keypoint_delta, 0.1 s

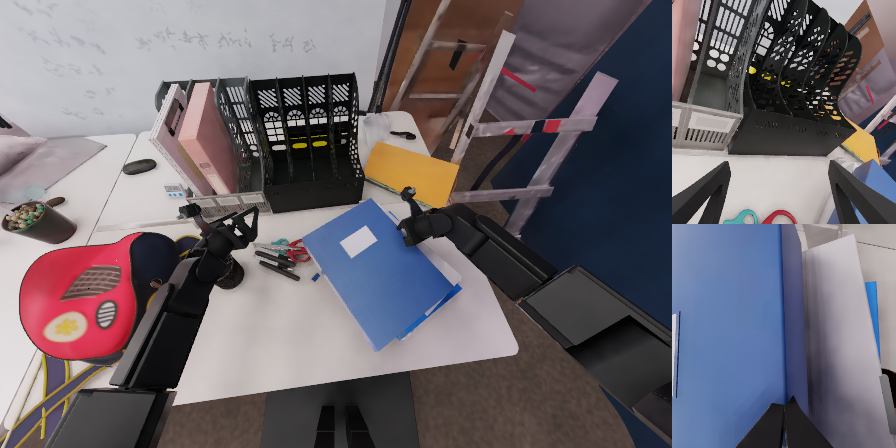R 174 566 296, -49 85 22, 79 33 51, 0. L -222 472 301, 27 22 94, 84 -52 -13, 73. Base. Camera 673, 1 87 50, 100 -1 0

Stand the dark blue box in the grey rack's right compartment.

R505501498499499501499500501 L511499486512494493513512497 B500500500
